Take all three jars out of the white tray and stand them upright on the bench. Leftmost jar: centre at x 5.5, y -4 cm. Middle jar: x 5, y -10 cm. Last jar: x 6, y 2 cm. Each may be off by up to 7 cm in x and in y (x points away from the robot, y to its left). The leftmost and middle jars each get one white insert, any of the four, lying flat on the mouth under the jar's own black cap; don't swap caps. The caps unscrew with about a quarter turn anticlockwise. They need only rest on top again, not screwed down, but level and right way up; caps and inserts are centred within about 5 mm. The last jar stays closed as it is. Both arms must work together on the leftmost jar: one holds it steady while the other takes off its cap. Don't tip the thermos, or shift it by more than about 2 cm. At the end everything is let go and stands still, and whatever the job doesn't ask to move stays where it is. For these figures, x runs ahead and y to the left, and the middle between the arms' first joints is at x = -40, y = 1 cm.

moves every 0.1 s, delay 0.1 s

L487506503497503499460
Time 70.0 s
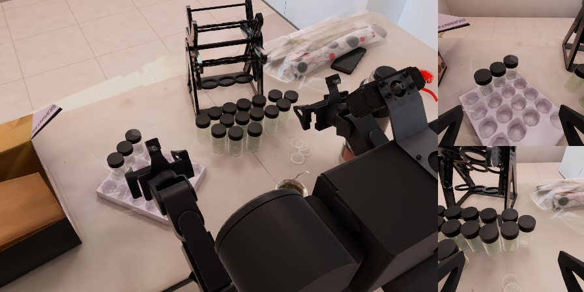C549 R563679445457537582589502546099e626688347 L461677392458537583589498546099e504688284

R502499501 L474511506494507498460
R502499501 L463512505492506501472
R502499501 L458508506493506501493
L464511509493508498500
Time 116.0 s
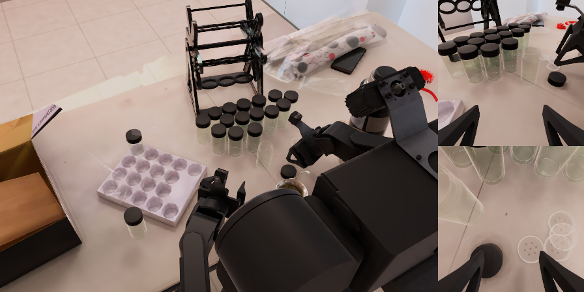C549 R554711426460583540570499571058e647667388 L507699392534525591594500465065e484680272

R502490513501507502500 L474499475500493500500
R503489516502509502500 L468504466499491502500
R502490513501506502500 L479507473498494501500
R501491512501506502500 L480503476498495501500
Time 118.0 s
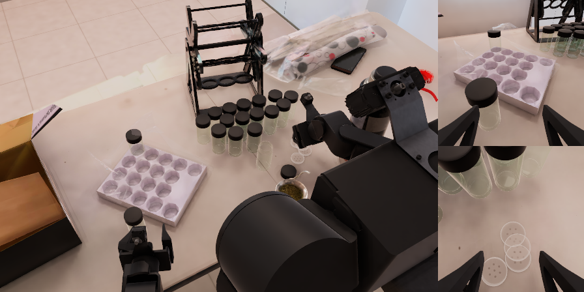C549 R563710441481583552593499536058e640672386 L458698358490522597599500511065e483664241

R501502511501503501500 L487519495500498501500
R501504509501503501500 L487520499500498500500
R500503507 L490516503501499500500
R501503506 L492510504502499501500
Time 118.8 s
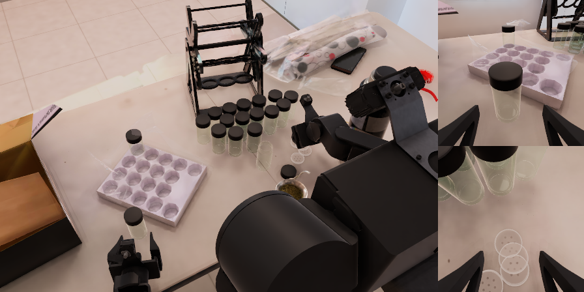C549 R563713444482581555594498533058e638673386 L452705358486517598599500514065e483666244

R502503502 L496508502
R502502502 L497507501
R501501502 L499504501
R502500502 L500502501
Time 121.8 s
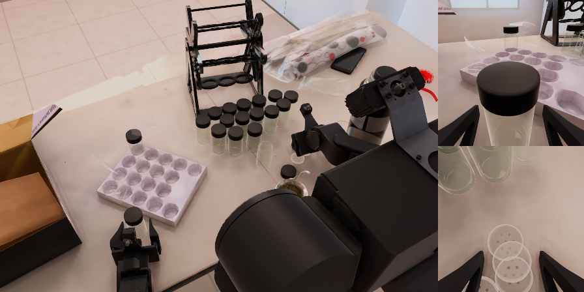C549 R564721444482582555595500533058e638675382 L449712371485509598599500515065e481673259

hold
R500500500500501500470
R500500500500501500470
R500500500500500500482
R501500501500500500493
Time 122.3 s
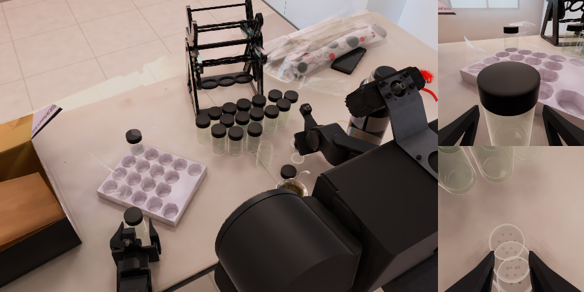C549 R563721444481582554595500532036e638675382 L449712371485509598599500515065e481673259

R501500501500500500493
R501500500500501500493
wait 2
R500491500
R500481500
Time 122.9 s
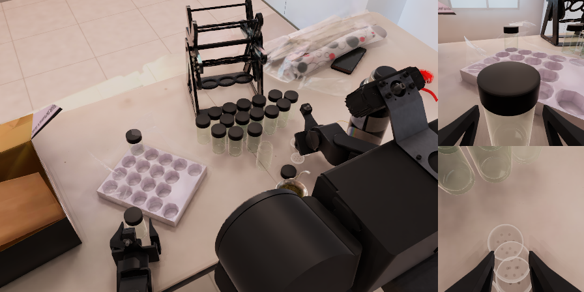C549 R564721443482582554595500531036e638675383 L449712371485509598599500515065e481673259

R495467499501494500490
R491454501503488501490
R488447503505482502490
R484447500505479502504
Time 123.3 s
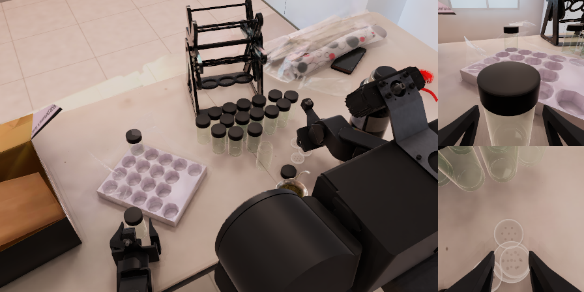C549 R563711442476583550590500543036e642671386 L449712371485509598599500515065e481673259

R484451495503479501500
R484453493503479502490
R487455488503481502490
R492459482503482501490
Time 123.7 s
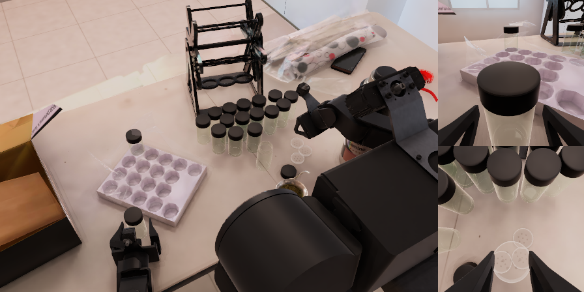C549 R559696439464583542576501565036e648664392 L449712371485509598599500515065e481673259

R495467472503487501504
R499473467503494501500e509498495
R498478461502495502490e506503491
R498488469500496502490
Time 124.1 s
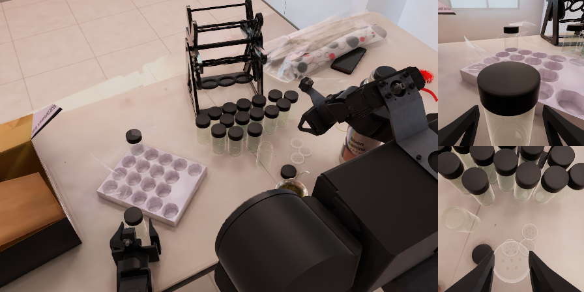C549 R559687428459583539569500573036e651661393 L449712371485509598599500515065e481673259

R491487473501496501490
R485487469501495501504
R477486460501493502500
R468489476501493503490
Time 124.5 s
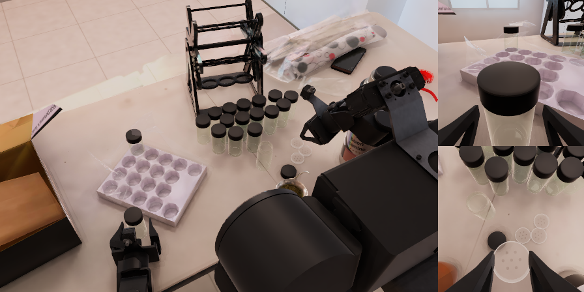C549 R556684418459583538567498575036e649663393 L449712371485509598599500515065e481673259

R461493493500493503490e468502521
R459493509501495502490e464497528
R464499520502497499504
R467507521500498499500
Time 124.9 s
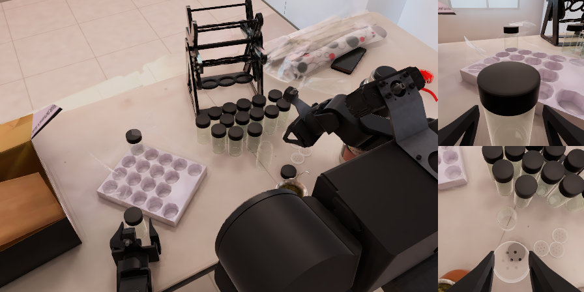C549 R542682418455582536561500579036e638664397 L449712371485509598599500515065e481673259

R470509521500498499490
R480505518
R489511509500499500504e493494509
R494516503e499496505
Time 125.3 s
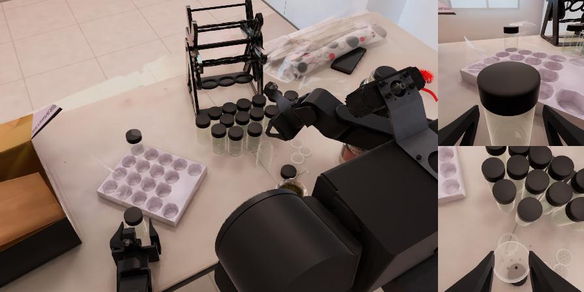C549 R533685424453581534560501580036e631665401 L449712371485509598599500515065e481673259

R499518502500499498490
R502515504
R501514501500500498504
R502514499
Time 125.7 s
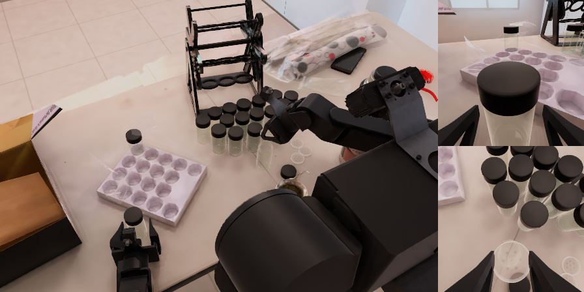C549 R532690426453581535560500580036e630664401 L449712371485509598599500515065e481673259

R501513498500499498490
R501511499
R500511498500499499504
R501512498
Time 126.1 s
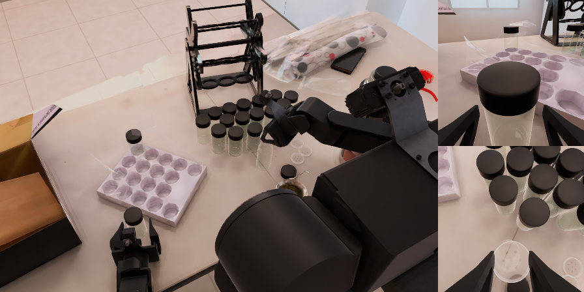C549 R533693426453581535560500580036e631665401 L449712371485509598599500515065e481673259

R501509497499500499490
R501506496
R499503496499499499504
R499502496
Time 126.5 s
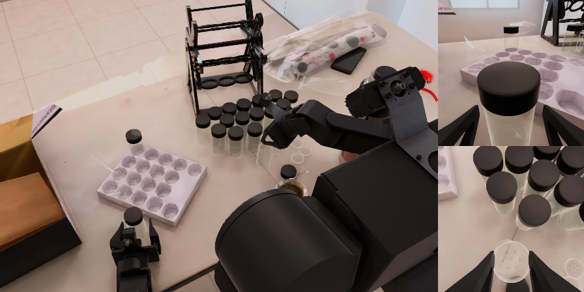C549 R533695426454581535560500580036e631665400 L449712371485509598599500515065e481673259

R498502497500499500490
R499502497
R499502498499499499504
hold
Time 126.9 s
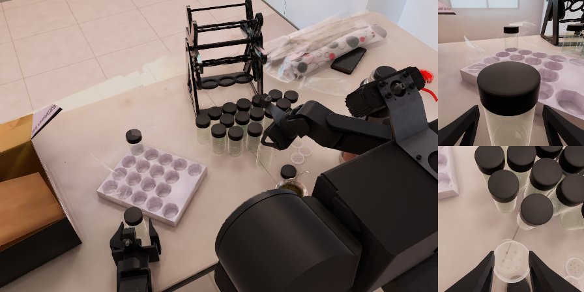C549 R533696425454582534560500580036e631665400 L449712371485509598599500515065e481673259

R499499501500500500490
R499499500
R499499500501500500504
R499502500
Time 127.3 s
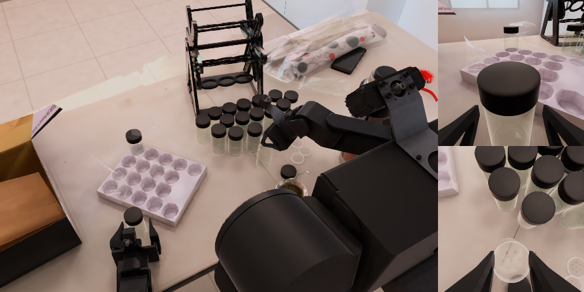C549 R533696425454582534559500580036e631665400 L449712371485509598599500515065e481673259

R498504499500500501490
R498507499
R500509499500500499504
R500511498
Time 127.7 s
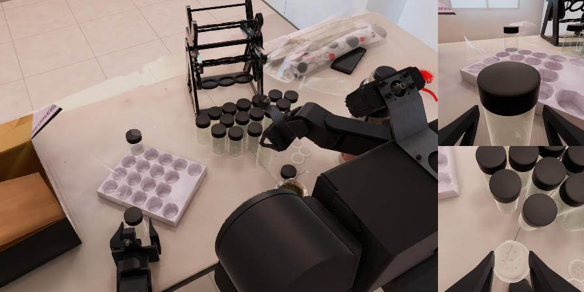C549 R532697425453582534559500580036e630666400 L449712371485509598599500515065e481673259

R500511497500500499490
R500508497
R502505498500501500504
R501502500
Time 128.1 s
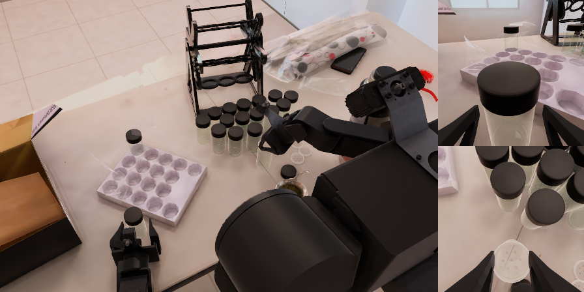C549 R532700425454582534559500581036e630666399 L449712371485509598599500515065e481673259

R501502500500500500490
hold
R502501501500501499504
hold
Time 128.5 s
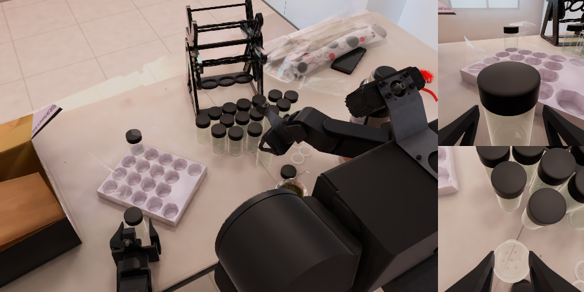C549 R532700425454582534559500581036e630666399 L449712371485509598599500515065e481673259

R500500500500500500490
hold
R500501500500500500504
hold
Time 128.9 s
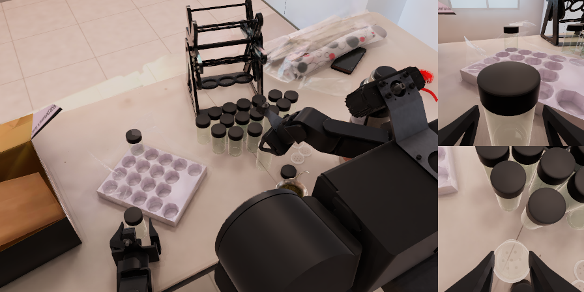C549 R532700425454582534559500581036e630667399 L449712371485509598599500515065e481673259

R501501499500500500522
R501501500500500500522
R501501500500500500516
hold
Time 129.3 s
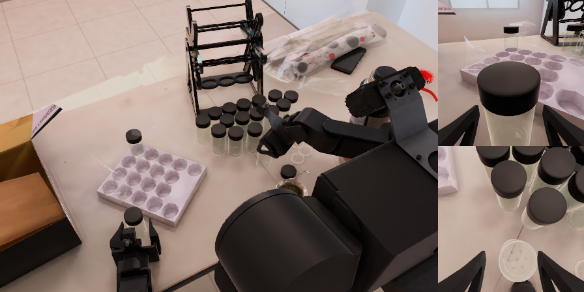C549 R532700424454582534559500581056e630667399 L449712371485509598599500515065e481673259

hold
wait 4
R501495500
R501489500
R505479498
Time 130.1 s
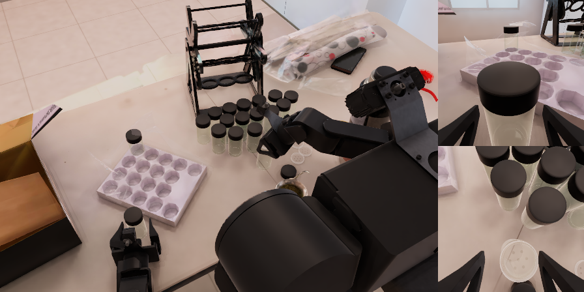C549 R532700424455583534560500580056e631666399 L449712371485509598599500515065e481673259

R509470496
R521474494502498502500
R530484492503497503500
R532495489
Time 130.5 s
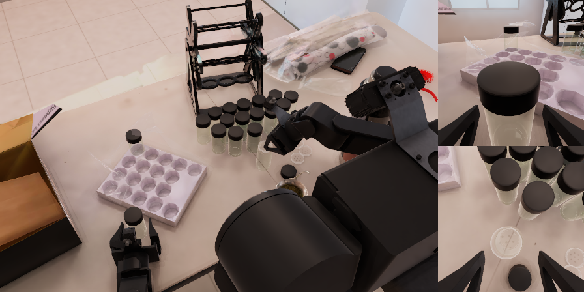C549 R540695422454582534559500581057e636664398 L449712371485509598599500515065e481673259

R525510488500496500500
R513515492501494502500
R514521495500496501500
R513516498
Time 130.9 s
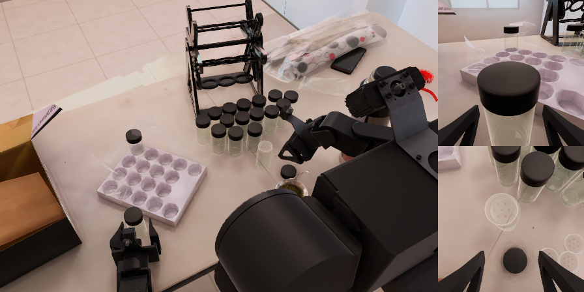C549 R546701417450581531554501584057e646663395 L449712371485509598599500515065e481673259

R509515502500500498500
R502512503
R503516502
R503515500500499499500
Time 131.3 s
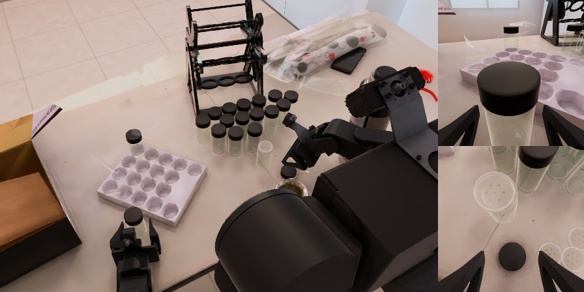C549 R549706418451582531554500584057e648663393 L449712371485509598599500515065e481673259

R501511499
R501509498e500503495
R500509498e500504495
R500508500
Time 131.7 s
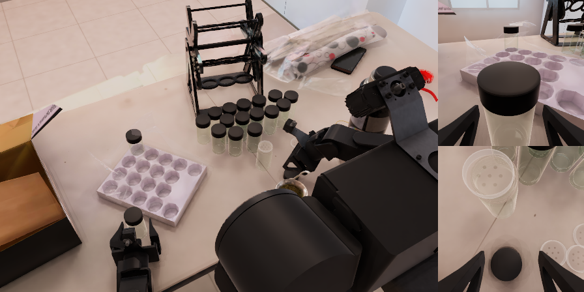C549 R550712417452583529553500585057e649663392 L449712371485509598599500515065e481673259

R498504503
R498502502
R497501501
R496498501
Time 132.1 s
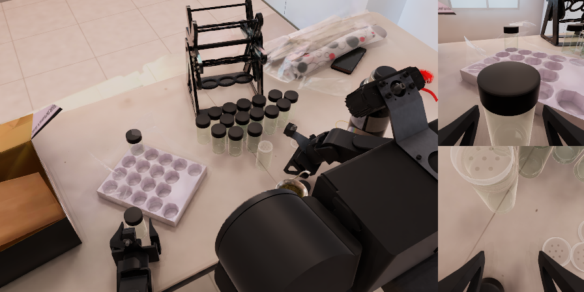C549 R551714417452583530553500585057e649664391 L449712371485509598599500515065e481673259

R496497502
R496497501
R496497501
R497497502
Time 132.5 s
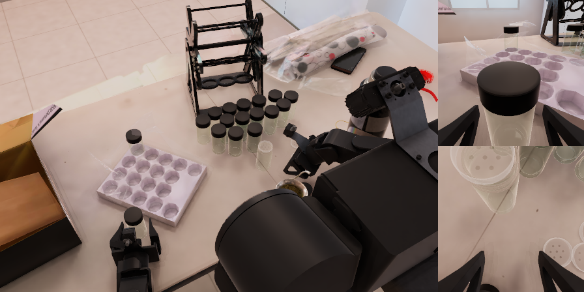C549 R550714417452583530553500585057e649664391 L449712371485509598599500515065e481673259

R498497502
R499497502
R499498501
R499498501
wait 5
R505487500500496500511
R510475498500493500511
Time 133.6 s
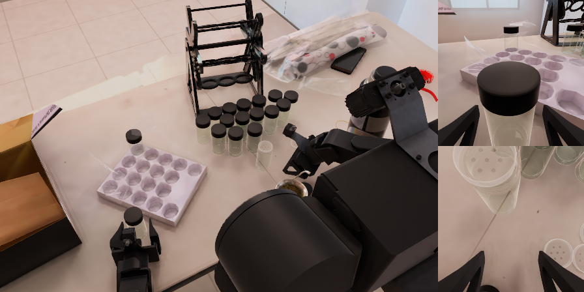C549 R550713417451582529551500586061e651662391 L449712371485509598599500515065e481673259

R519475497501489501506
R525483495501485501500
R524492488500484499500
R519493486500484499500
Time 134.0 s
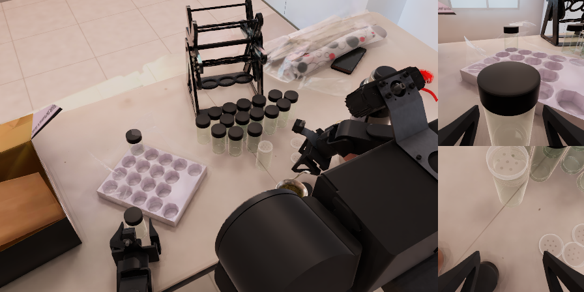C549 R557706415446582520534500594066e658655394 L449712371485509598599500515065e481673259

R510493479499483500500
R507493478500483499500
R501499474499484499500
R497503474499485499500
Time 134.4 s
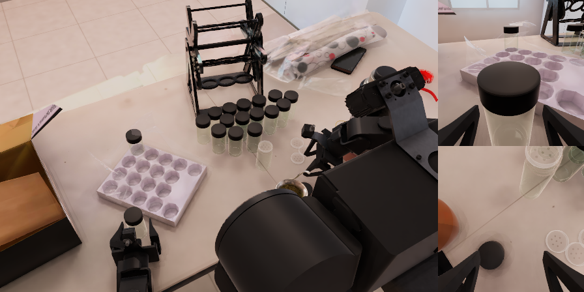C549 R559704408443582507511499599066e662648396 L449712371485509598599500515065e481673259

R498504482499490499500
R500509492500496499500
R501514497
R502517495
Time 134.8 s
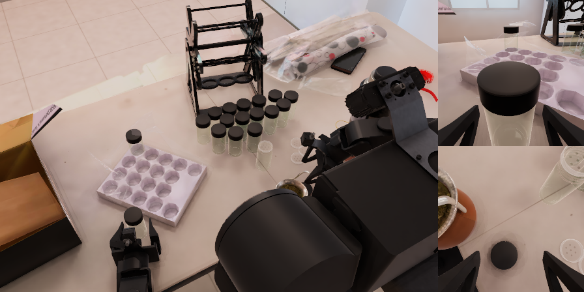C549 R557705404442581503503499600066e661648397 L449712371485509598599500515065e481673259

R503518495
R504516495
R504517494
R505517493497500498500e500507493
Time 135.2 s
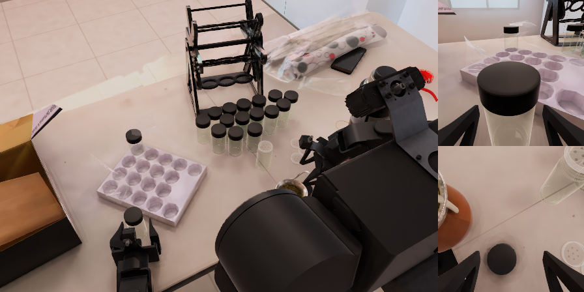C549 R557708405441581503503498600066e660649397 L449712371485509598599500515066e481673259

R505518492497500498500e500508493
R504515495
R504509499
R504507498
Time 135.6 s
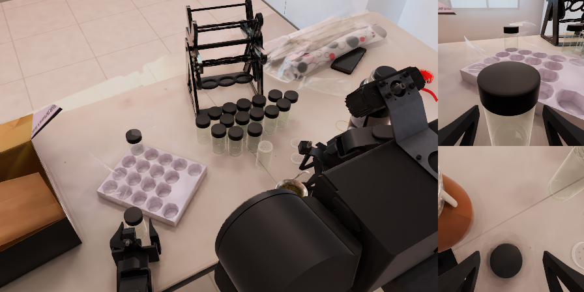C549 R557712403442581502502500600066e660651396 L449712371485509598599500515066e481673259

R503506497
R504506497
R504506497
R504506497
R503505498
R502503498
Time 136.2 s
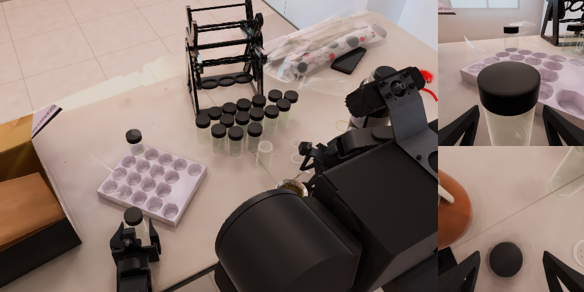C549 R558713403443582501503500600066e660651395 L449712371485509598599500515066e481673259

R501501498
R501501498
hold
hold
